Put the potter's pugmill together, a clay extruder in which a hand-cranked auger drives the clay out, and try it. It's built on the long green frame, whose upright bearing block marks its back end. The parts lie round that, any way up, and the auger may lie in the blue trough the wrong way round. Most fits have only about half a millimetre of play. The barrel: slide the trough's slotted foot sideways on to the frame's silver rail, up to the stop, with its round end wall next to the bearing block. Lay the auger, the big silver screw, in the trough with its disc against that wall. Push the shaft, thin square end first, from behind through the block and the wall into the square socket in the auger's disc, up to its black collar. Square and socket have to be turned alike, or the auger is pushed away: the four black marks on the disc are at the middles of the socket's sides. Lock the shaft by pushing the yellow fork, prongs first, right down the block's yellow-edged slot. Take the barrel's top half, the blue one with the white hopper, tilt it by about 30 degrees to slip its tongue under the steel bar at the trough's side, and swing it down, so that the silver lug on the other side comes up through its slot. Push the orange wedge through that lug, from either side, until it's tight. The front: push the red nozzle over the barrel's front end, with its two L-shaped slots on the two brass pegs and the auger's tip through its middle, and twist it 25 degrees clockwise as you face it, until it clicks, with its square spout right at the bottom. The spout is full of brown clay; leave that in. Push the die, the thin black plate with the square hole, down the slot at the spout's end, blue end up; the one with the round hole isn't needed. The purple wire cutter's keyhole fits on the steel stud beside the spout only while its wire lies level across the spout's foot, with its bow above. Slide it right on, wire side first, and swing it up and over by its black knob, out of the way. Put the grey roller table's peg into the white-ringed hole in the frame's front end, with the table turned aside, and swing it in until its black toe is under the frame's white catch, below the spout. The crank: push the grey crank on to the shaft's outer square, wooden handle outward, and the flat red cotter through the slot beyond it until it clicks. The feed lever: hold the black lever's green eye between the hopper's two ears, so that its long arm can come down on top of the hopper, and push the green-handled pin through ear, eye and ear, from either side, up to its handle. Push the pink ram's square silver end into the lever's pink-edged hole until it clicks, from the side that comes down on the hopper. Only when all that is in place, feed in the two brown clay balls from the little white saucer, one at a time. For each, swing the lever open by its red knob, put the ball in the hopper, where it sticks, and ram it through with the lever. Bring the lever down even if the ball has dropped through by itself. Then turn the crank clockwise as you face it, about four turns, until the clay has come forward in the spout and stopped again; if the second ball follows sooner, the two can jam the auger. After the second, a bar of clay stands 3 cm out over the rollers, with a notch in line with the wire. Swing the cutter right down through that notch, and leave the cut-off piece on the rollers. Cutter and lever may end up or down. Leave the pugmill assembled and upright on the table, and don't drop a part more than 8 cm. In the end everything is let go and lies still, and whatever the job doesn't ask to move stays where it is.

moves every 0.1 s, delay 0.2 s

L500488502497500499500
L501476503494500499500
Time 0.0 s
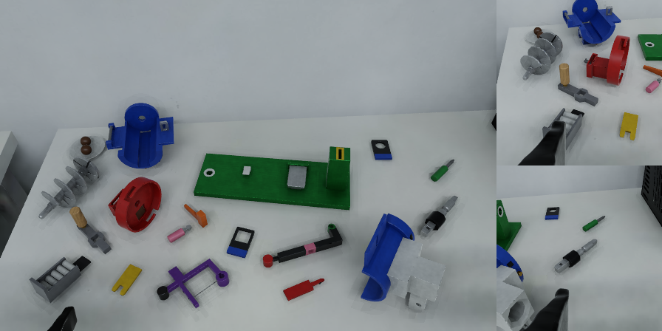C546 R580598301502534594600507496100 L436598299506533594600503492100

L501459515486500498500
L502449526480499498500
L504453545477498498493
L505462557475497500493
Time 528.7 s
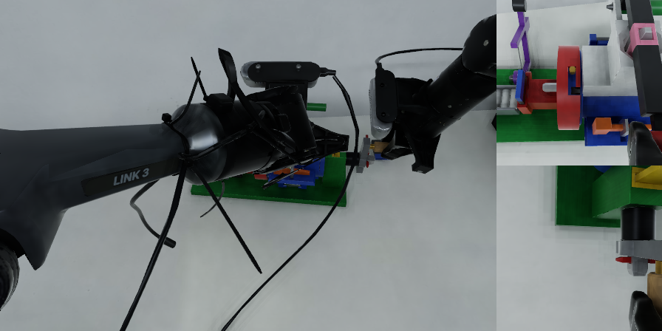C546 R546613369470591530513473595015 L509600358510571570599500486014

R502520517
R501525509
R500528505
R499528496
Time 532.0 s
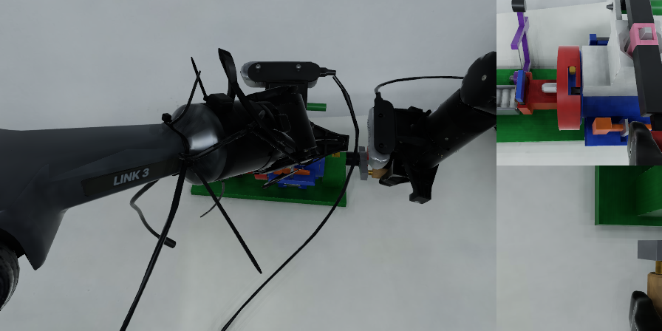C546 R545619361470591528514475596015 L509600358510571570599500486014

R504488531
R504500530
R504507528
R504515524
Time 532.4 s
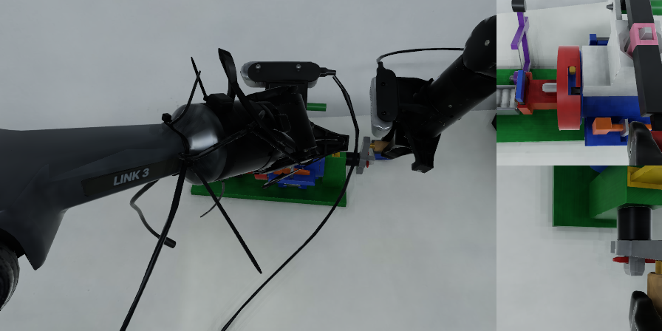C546 R546613369470591530514473595015 L509600358510571570599500486014

R503521520
R501526512
R500529507
R499529497
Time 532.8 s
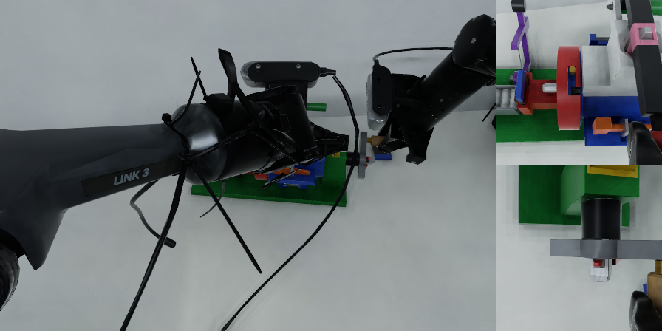C546 R547618376470591529514474596015 L509600358510571570599500486014

R498529490
R497524482
R496519477
R496507475
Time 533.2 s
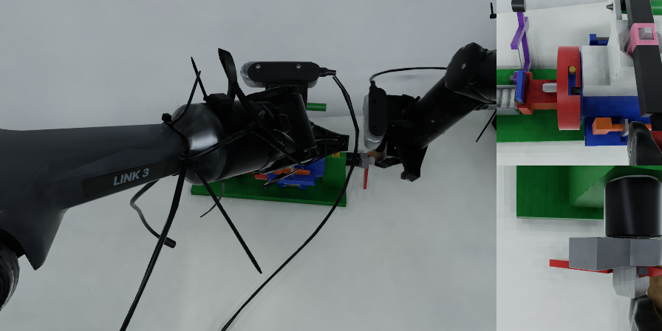C546 R547627374470591529515475596015 L509600358510571570599500486014

R496499476
R496492476
R497485477
R498478483
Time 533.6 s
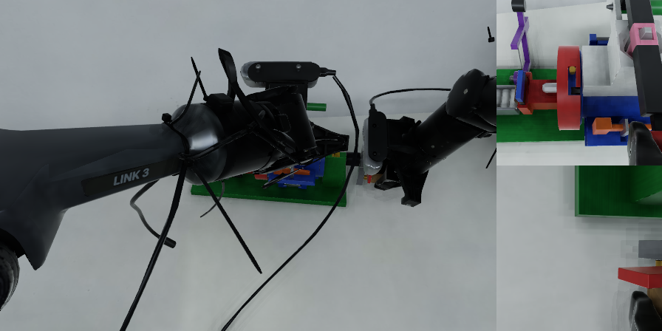C546 R546630366470591529515475596015 L509600358510571570599500486014

R498473488
R499471496
R501468503
R502469513
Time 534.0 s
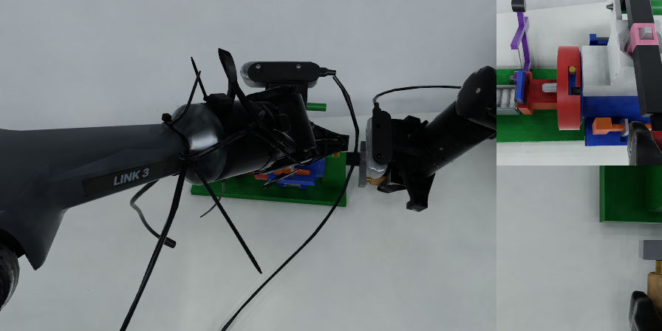C546 R545623360470591529515474595015 L509600358510571570599500486014

R503471520
R504477527
R504485531
R504498530
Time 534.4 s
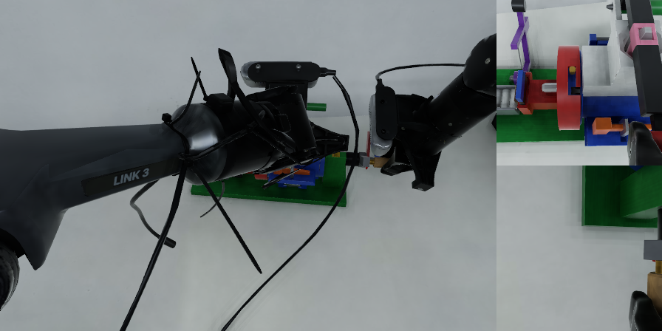C546 R545615363470591529514474596015 L509600358510571570599500486014

R504506529
R503514525
R503520521
R502525513
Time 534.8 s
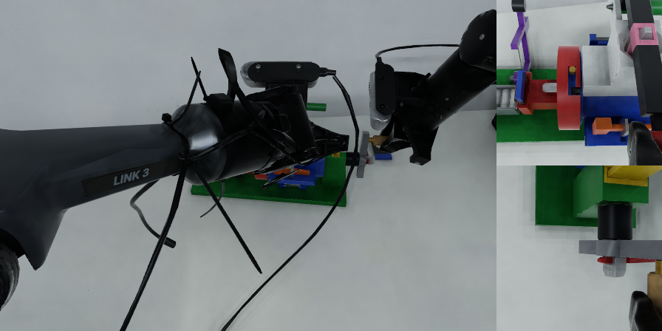C546 R547614373470591529514474596015 L509600358510571570599500486014

R501528508
R499529499
R498529492
R497524486
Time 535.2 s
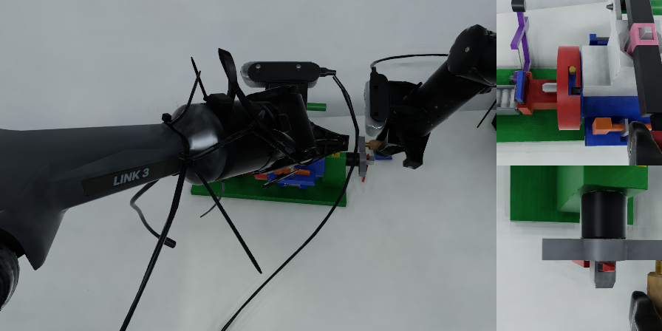C546 R547622377470591529514474596015 L509600358510571570599500486014

R497518483
R497509486
R499502492
R499501497
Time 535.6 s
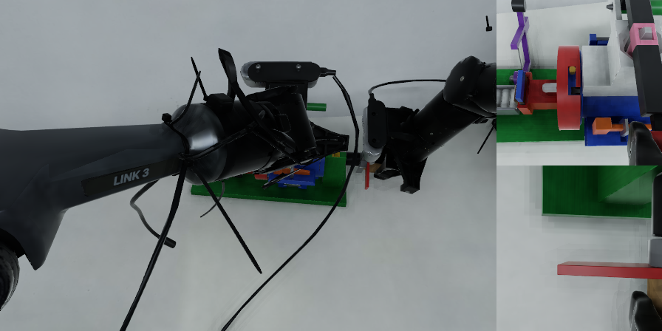C546 R547629371470591528514476596015 L509600358510571570599500486014

hold
hold
hold
hold
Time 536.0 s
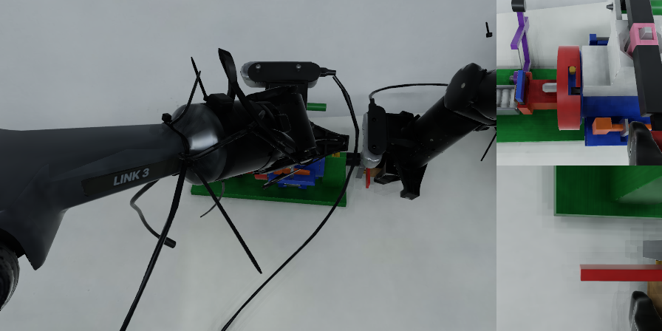C546 R547630370470591529515475596015 L509600358510571570599500486014

L500494501502500500500
L500487501504500499500
L501474507507500499500
L501461512510500498500
L503450520513500497500
L505440527516500496500
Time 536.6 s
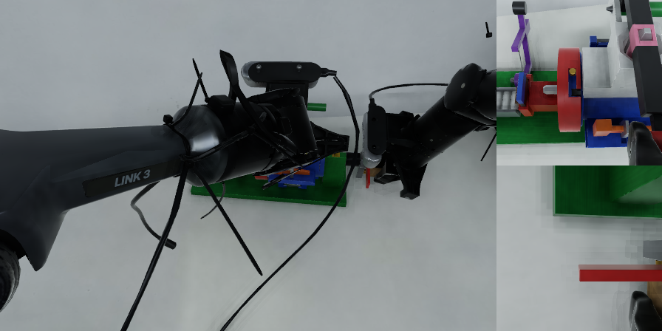C546 R547630370470591529515474596015 L509600359509570571599501486014

L505437535517500495500
L505437542518501495500
L506446548518501495500
L506458548517502497500
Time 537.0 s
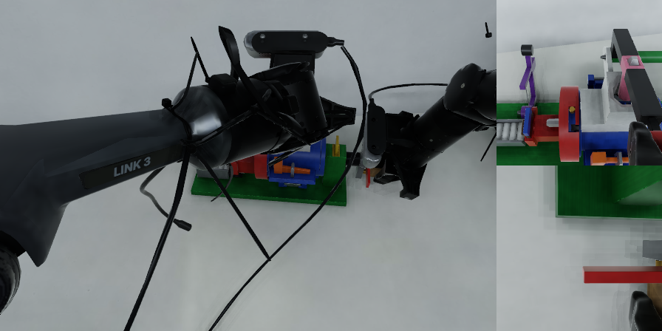C546 R546630370470591529515475596015 L510588364509562578599501488014

L507470548515501497500
L507478548514501497500
L507487545513501498500
L506493541512501498500
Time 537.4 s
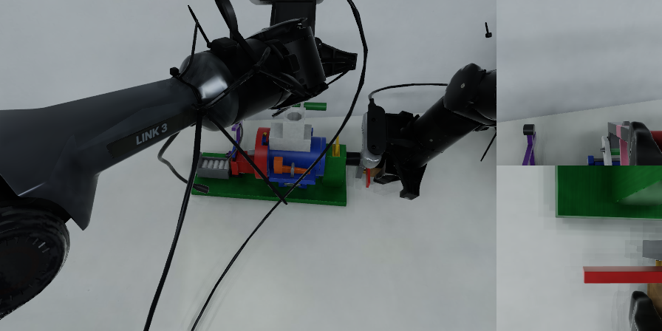C546 R546630370470591529515475596015 L512577380511548587599501487014

L505497531509501498500
L503498522507500498500
L501498512504500498500
L500497505
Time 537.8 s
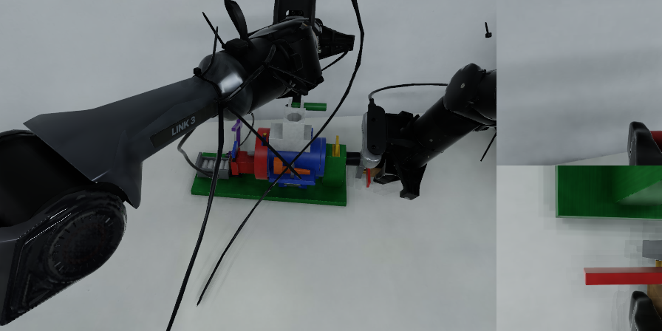C546 R546630370470591529515475596015 L514577393513538592599501486014

L499496502
L499496501
L499496501
L500496501
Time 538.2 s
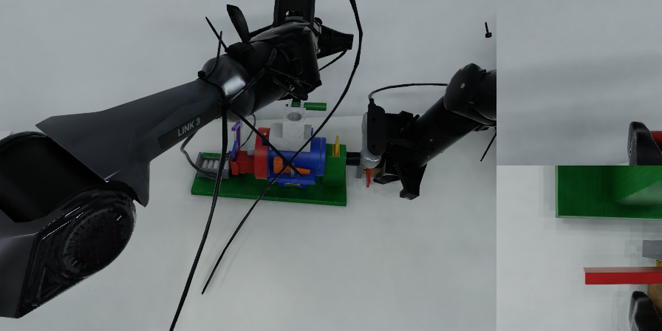C546 R546630370470591529515475596015 L514577395513536593599500486014

L500496501
L500496500
L500496500
L500497500
L500497500
L500497500
L500497500
L500497500
L500497500
L500498500
L500498500
L500498500
L500498500
L500498500
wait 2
L500498500500500500516
L501498500500500500516
L500498500500500500510
L500496500
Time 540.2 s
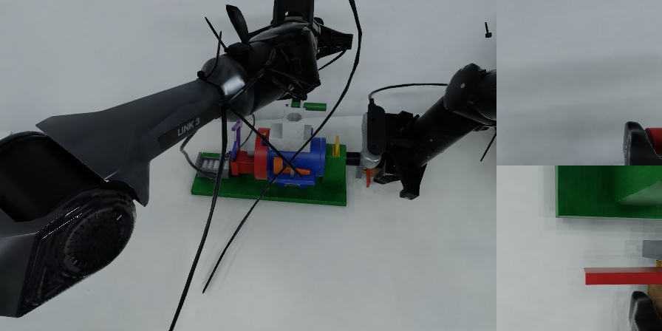C546 R546630370470591529515475596015 L514578395513536593599500486023

L500495500
L500495500
L498494495
L497494490
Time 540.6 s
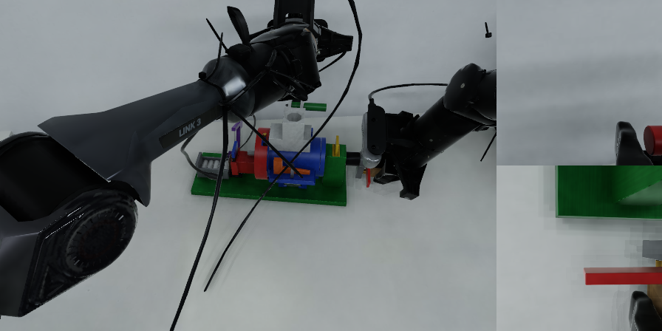C546 R546630370470591529515475596015 L515578395513536592599500486028

L496493482
L496491476
L480493468496498502500
L462496463491495504500
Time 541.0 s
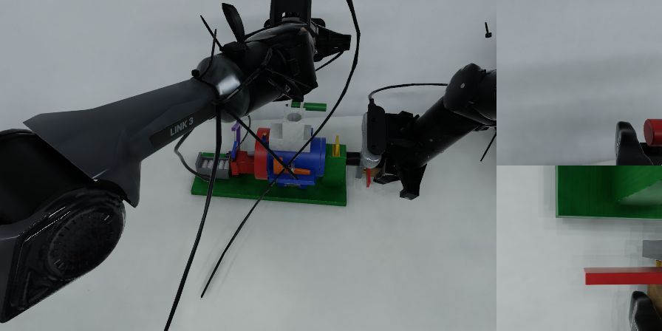C546 R546630370470591529515475596015 L513577392513536592599499487028

L442506470485493504500
L429518478480491504500
L422530490477490503500
L420538496477490503500
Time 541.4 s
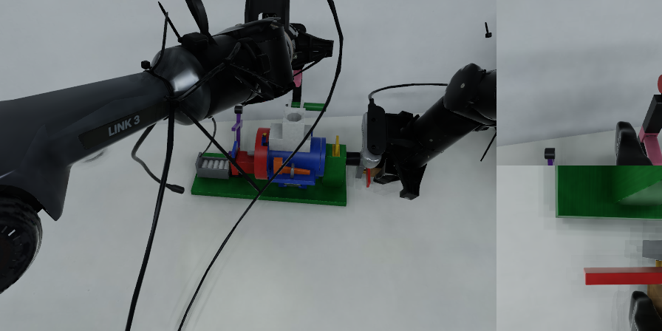C546 R546630370470591529515475596015 L503575382509545589599500490028

L423540500478490500500
L426541502479490498500
L428540503481489496500
L429540504482488495500
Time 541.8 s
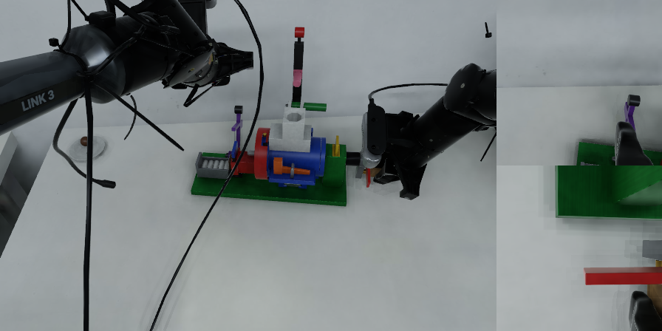C546 R546630370470591529515474596015 L476585381498566576600500502028

L430543507483487494506
L431546509483487493506
L432544513485488492505
L434541516488489492500
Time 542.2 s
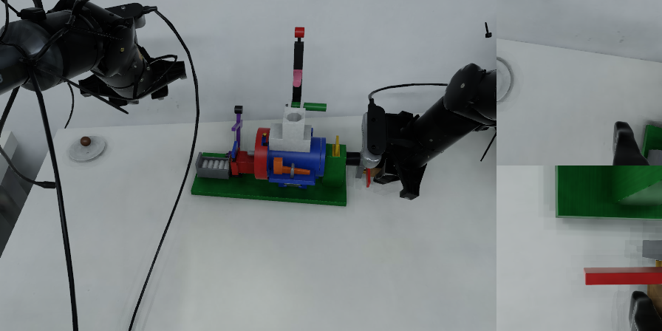C546 R546630370470591529515475596015 L452597384493579561598496518032

L436541520491494494500
L438542523493499497500
L447540522496507502500
L454537520498512507500
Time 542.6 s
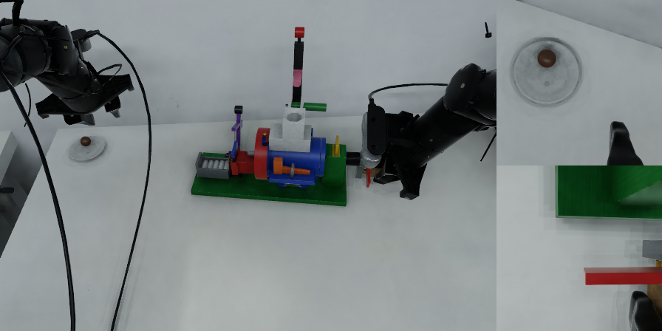C546 R546630370470591529515474596015 L430610390493586550595491530035

L469528515500514509500
L480519513502513509500
L491508508502508506500
L496502506502504503500
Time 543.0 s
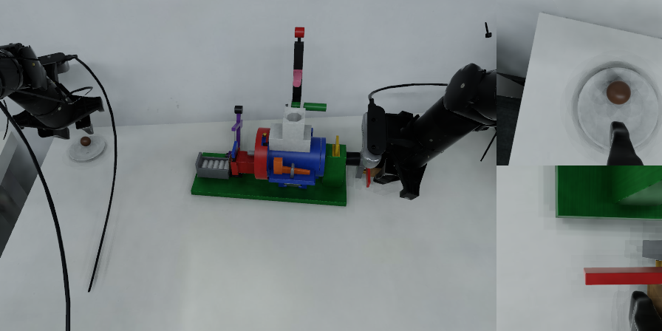C546 R546630370470591529515474596015 L414622395493588547598497519035

L499500503
L500500503
L500500502
hold
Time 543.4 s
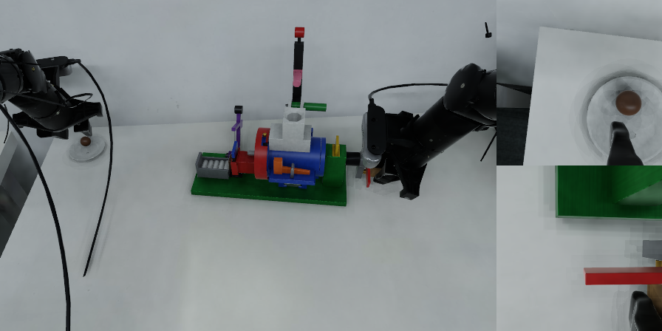C546 R546630370470591529515474596015 L413623396493587549599501514035

hold
hold
hold
hold
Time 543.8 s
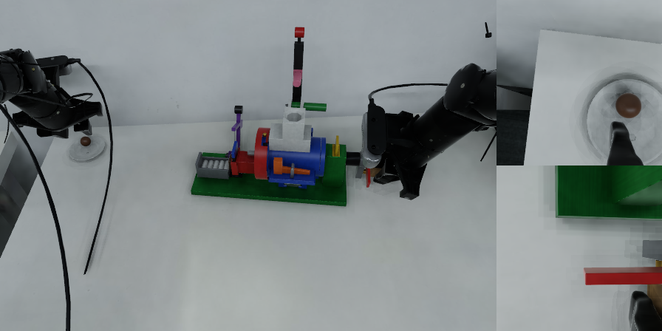C546 R546630370470591529515474596015 L413623396493587549599501514035

hold
L499507504
L498514508
L498513507
L498513507
L498510507
